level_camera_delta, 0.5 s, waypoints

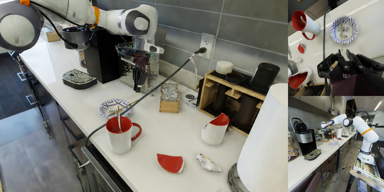R -28 439 735, -14 94 -31, -36 24 90, 28. Camera 547, 0 54 84, 100 -1 0

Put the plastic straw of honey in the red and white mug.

R509501501499502499499
